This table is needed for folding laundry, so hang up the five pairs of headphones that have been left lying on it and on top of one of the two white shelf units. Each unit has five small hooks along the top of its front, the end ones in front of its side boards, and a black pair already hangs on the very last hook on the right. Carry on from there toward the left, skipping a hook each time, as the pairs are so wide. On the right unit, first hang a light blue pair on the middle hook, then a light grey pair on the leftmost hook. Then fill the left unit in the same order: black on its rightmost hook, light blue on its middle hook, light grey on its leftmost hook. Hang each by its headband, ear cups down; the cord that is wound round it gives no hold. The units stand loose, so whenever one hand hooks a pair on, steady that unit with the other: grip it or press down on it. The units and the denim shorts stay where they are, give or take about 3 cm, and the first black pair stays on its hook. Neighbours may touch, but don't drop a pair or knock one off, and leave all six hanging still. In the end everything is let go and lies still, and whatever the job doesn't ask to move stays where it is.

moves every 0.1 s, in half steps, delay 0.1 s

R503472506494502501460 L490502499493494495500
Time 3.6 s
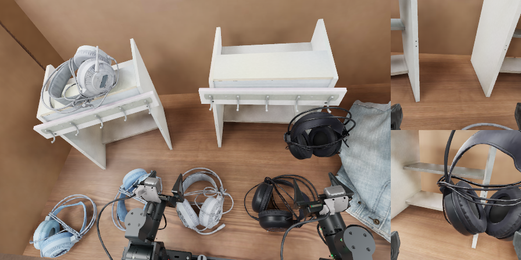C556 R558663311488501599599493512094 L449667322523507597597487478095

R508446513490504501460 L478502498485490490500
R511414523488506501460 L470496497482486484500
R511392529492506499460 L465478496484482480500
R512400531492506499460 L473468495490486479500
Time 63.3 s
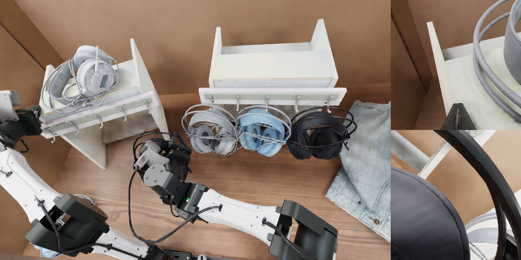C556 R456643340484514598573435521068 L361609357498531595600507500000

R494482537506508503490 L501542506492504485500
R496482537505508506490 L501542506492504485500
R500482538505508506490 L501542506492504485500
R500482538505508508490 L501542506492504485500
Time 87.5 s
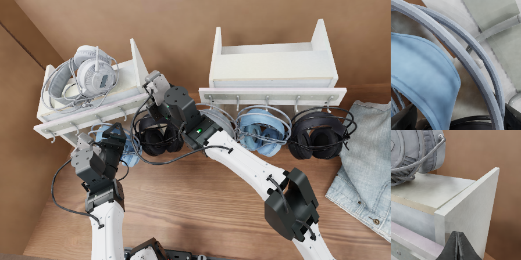C556 R443615370431499572572499569000 L410639350490517598553418520070

R498602518480502486500 L505484455
R496602519480502486500 L506484445
R496574519478502484500 L505486433502500500500
R496546519478502484500 L502482425504502496500
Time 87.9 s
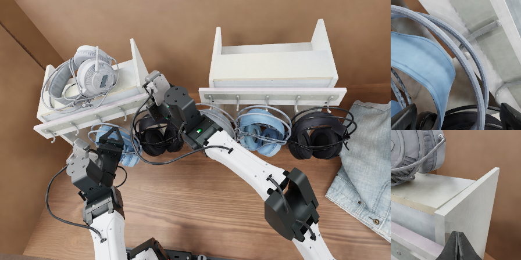C556 R443615370431500572572499569000 L411636343489517598553418520070

R496512521483502488500 L499474422506502495500
R494508521489502493500 L506480445506506495500
R516496498494502499500 L506474467509506487500
R538484476494500501500 L502464478512504481500
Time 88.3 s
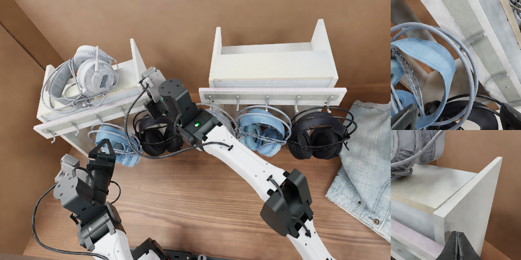C556 R442616370431510572572499569000 L409631331486513598551416519070

R554474458494500499500 L492456479513500472500
R548468462 L496454482514500478500
R560458457496500504500 L495440491516502480489
R569460450 L489432495518500478489
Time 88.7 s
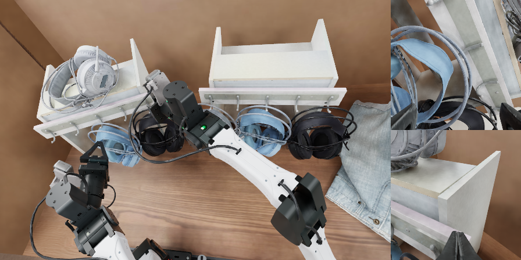C556 R447615365431515571572499570000 L407629328486511598539409516067

R580460441496498504500 L482424498519498476494
R563456455499498506500 L486440500516500480500
R565462454499498506540 L485440496516498478500
R569482452496498504540 L485436490517498476500
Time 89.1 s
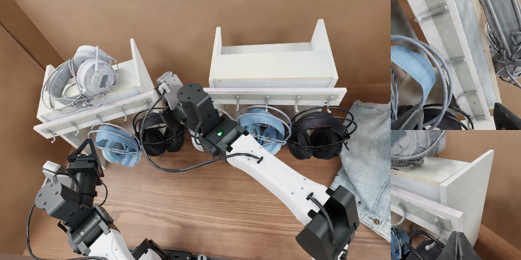C556 R457612357430516570571500570009 L404622327485506599528404510059

R579494447494496503540 L481424488519496476500
R562484459499498506526 L489436489516498480500
R564482459499498508516 L489440489514500478500
R567496454497496506500 L486438485516498478500
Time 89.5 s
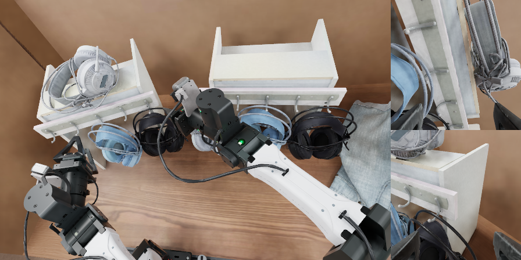C556 R467612350430518569570502571063 L401615326482501598515401504059

R579506451494496505500 L484432482517496476500
R562496463496498504500 L490444485514498480500
R560496461499496506500 L491444489514500480500
R566508458497496506500 L487444493516500480500
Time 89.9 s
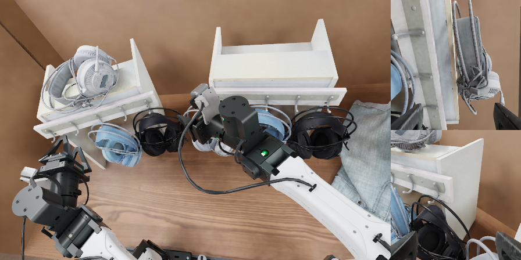C556 R477613344429519568569504572064 L398609323479497598503400498059

R575518455494496505500 L481440494518498478500
R558506463497496506500 L487450495514498482500
R556504461499496506500 L487456512510498485500
R562516461497496506500 L485456528509498489500
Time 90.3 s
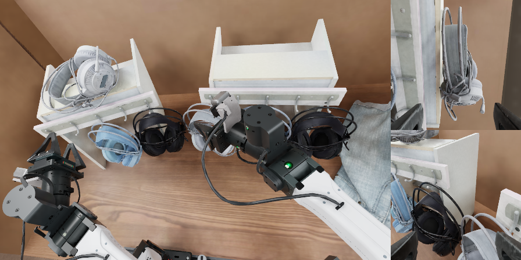C556 R488616338428519567569506572064 L396604323478494597492401491059

R574522459496496504500 L480454540509496491500
R556512465499496506500 L483462532509496495500
R554512464499494506500 L487466513508494499500
R560524461496494504500 L492472503506494501500
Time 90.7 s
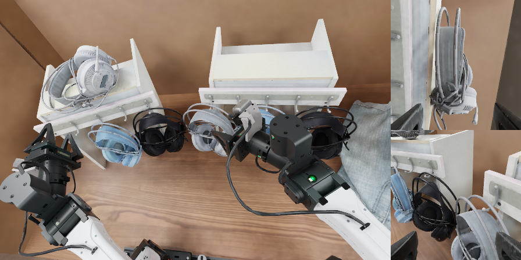C556 R498619333428519567569508572064 L393602329478494597484402490059

R570530458496496504500 L500468500506496503500
R550520464496494504500 L504468500505498506500
R548524462496494504500 L504468500505498506500
R554534460496494504500 L504470500505500506500
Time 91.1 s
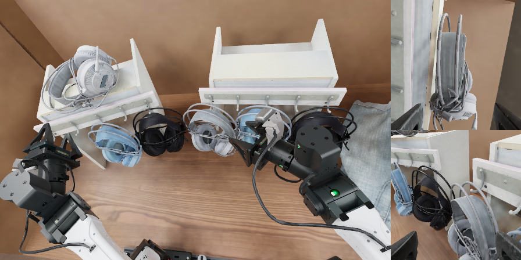C556 R509622328427517567569510572064 L392602329476493597483402489059

R565542454494494503500 L502480500
R546528461496494502500 L500492500
R542530459498492502500 L500496500
R547540456498492502500
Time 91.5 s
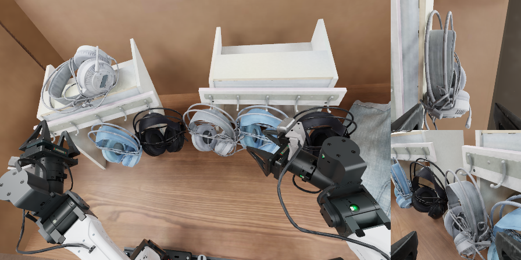C556 R519626323428517567569513571064 L392599329476491597485402488059

R559548453496494502500
R536534460498492502500
R530532458498492504500
R532536460498492504500
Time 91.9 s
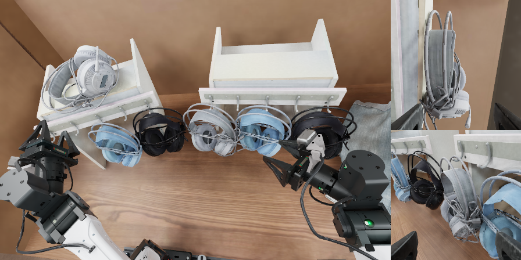C556 R529631318428516568570515570064 L392599329476491597485402487059

R536540460498496504500
R524532465498494504500
R517528468498492504500
R513524472498494502500
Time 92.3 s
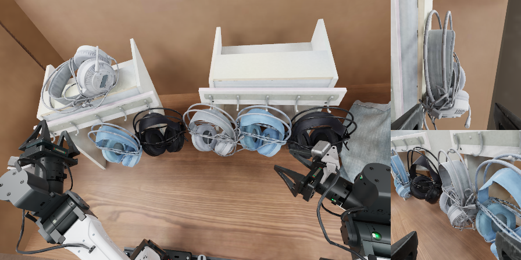C556 R535636314429515569570516569064 L392598329476491597485402487059

R511524477498494502500
R510520479
R508520481500496502500
R506520481
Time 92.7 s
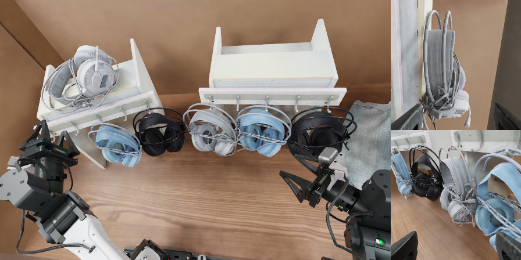C556 R538637311428513568570516570064 L392598329476491597485402487059

R508520483498498504500
R508520485
R505516487
R501512492
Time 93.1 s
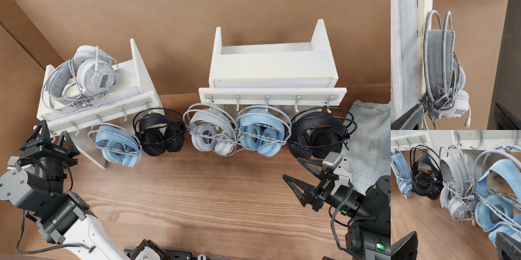C556 R539639309428512569570516570064 L392598329476491597485402487059

R499512492
R499512494
R499512494
R500512496
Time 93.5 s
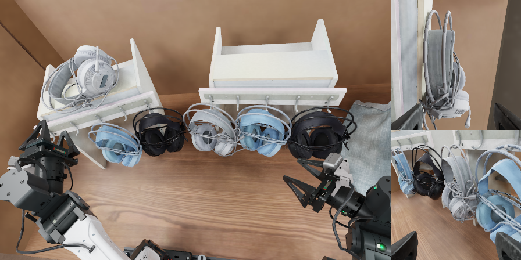C556 R539639308428512568569517571064 L392598329476491597485402487059

R500508496
R500504498
hold
hold
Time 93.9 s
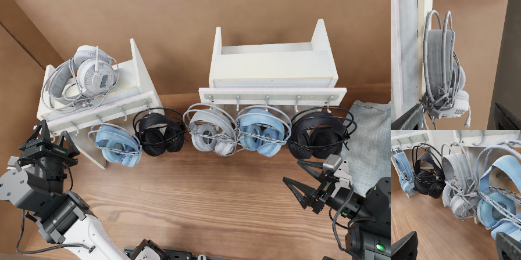C556 R539640308427512568569517571064 L392598329476491597485402487059

hold
L495518523502500500500
L489538546504498498500
L489548542499498494500
L472570552494494485500
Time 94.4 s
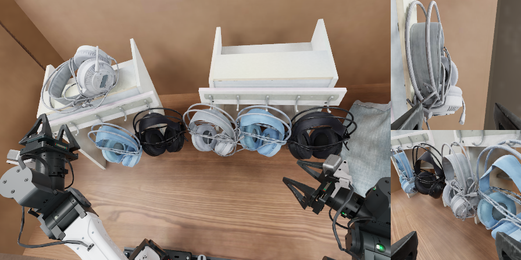C556 R539640308427512568569517571064 L394596332479485597490402483059

L468562558495494489500
L477552549495494489500
L477546543495494491500
L480532538495494492500
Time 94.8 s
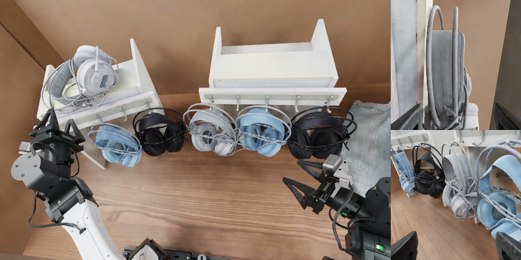C556 R539640308427512568569517571064 L390602341478487597486402484059

L480528540495496492500
L487516528496496496500
L490500521
L494490519
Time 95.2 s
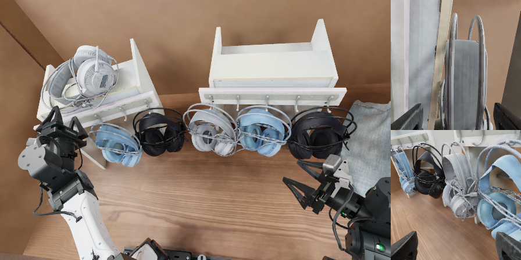C556 R539640308427512568569517571064 L388606347477490597483402486059

L494494521
L494498519
L494498517
L495498513
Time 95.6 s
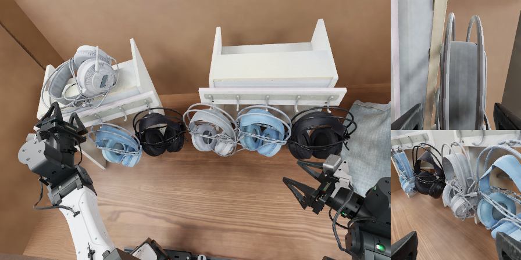C556 R539640308427512568569517571064 L387605350477490597483403486059

L497498510
L499498508
L499498506
hold
